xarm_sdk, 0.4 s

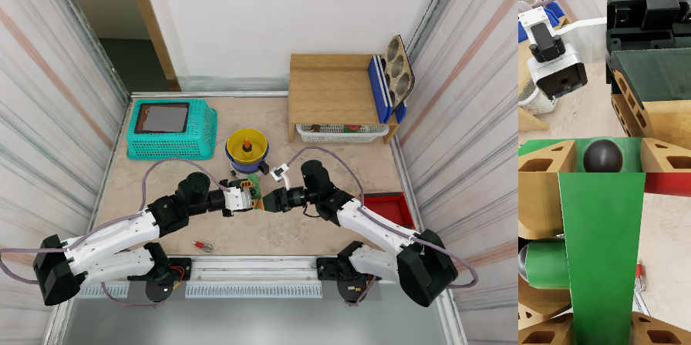R 154 -23 187, -7 96 -27, 48 -21 -85, 25. L 171 0 223, 34 -88 -33, -88 -17 -45, 34. Camera -168 -28 960, 48 1 -88, 0 -100 -1
right.set_servo_cartesian([153.7, -23.1, 186.9, -107.8, -26.5, 12.2])
right.set_gripper_position(227)
left.set_servo_cartesian([170.7, -0.1, 222.6, -126.6, -56.1, -127.5])
left.set_gripper_position(306)

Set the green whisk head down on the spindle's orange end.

right.set_gripper_position(0)
left.set_servo_cartesian([171.1, -0.1, 222.9, -126.6, -56.1, -128.0])
left.set_gripper_position(216)
